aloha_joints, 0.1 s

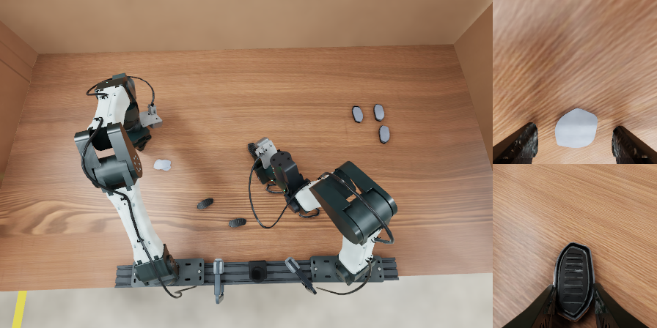R joints 35 112 31 49 1 -1, 349 -13 15, 70 48 -52, 56 -83 0, 30. L joints 13 142 113 -71 -13 61, 410 393 15, -20 21 -96, -74 -68 1, 48. Camera 19 0 903, 32 3 -95, -2 -100 -4
[0.228, 2.473, 1.967, -1.233, -0.231, 1.057, 0.51, 0.615, 1.959, 0.537, 0.850, 0.009, -0.023, 0.31]

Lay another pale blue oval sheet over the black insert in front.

[0.229, 2.474, 1.967, -1.233, -0.233, 1.057, 0.21, 0.615, 1.959, 0.540, 0.834, -0.001, -0.028, 0.26]
